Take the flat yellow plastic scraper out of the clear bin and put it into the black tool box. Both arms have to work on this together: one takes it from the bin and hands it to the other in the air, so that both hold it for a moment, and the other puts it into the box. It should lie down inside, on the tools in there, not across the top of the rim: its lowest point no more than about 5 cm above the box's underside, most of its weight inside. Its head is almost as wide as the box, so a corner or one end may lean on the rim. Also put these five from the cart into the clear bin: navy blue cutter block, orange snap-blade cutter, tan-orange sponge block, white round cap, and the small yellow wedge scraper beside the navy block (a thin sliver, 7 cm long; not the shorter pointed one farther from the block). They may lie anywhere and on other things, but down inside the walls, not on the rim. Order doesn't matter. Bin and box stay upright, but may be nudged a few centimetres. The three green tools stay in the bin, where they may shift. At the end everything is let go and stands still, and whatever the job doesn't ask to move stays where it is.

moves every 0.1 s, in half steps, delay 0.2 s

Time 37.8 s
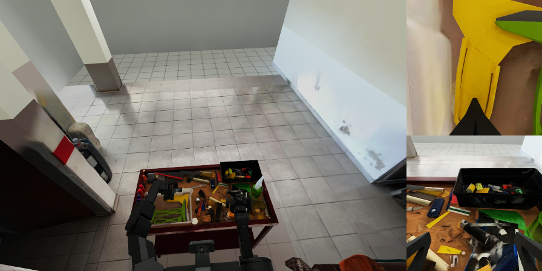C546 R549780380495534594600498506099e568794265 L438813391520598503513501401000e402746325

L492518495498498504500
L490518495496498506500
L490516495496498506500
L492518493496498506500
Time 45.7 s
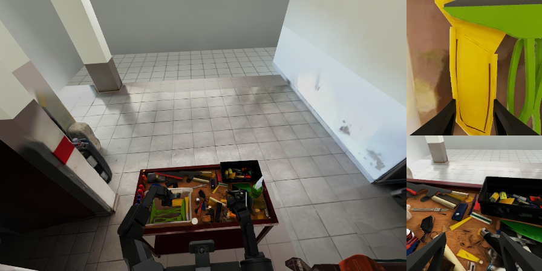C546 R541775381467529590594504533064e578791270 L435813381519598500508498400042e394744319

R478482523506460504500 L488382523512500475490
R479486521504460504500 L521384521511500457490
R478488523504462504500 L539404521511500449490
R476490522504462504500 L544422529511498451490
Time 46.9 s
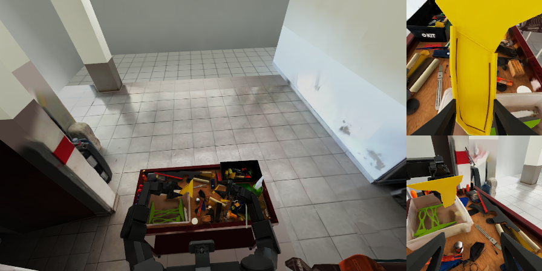C546 R514763389405508530530503595065e591771310 L465779387593537506506500400042e399751319

R430500523500464506500 L577480517505502456490
R432498526500466506500 L587466524503500448490
R446502525498476506500 L575476519503502462490
R457498519496484506500e460456553 L551484515502502476490e536482534
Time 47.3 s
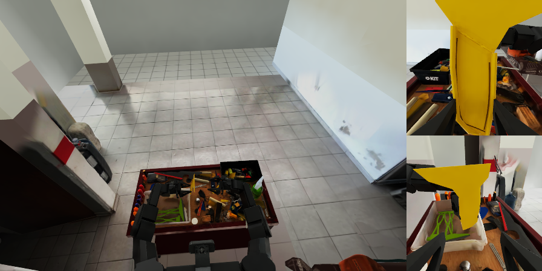C546 R503761391400503505505500600065e583765325 L479773391600498508508499400042e407755322

R481498511496494504500e488470529 L513486517503498492490e509476523
R496508506 L497488514
R506502504 L489484513
R506504502 L489484513
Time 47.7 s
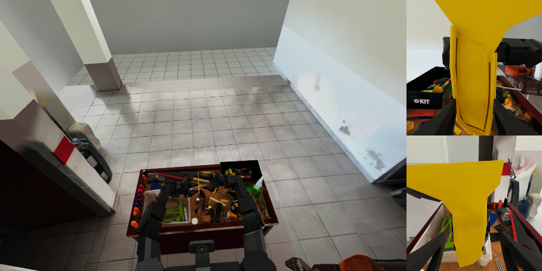C546 R495760393400499494494501600065e575758334 L489772391598482506506498400042e415755327

R504504502 L489482513
R504502502 L489484513
R504502502 L489486513
R504502502 L489492509
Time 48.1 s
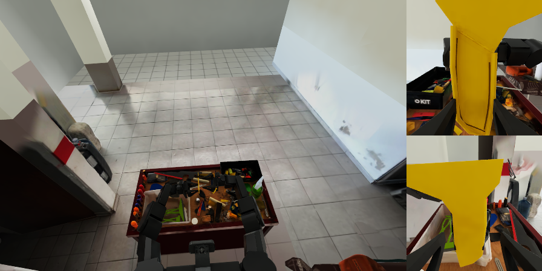C546 R495760393400499494494501600065e575758334 L489771392598483506506498400042e415755327

R504502502 L492502503
R504502500 L494504502
hold
hold
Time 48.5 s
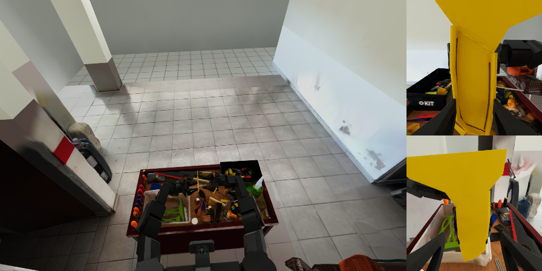C546 R495761393400499495495501600065e575758334 L488770393598483507507499400042e414754327

hold
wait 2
R484500499
R470498498
R448496493500496502500
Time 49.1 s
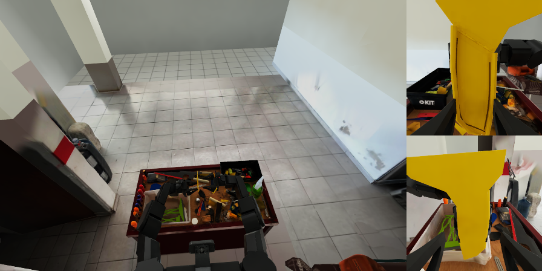C546 R495761394400500496496501600065e575758335 L488770393598483507507499400042e414753327

R431492487502494504500e473490516
R431492487502494504500e477488517
R451494485502492498500
R472488494
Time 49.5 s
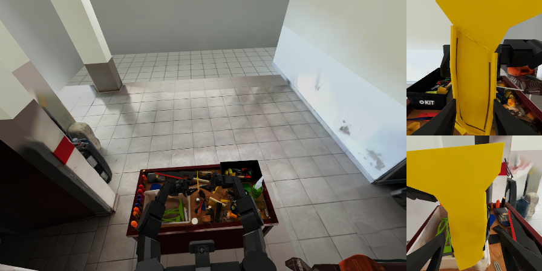C546 R488762393400500495495502600065e573758336 L488770393598483507507499400042e414753327

R476486492
R478486493
R480486495
R480486493
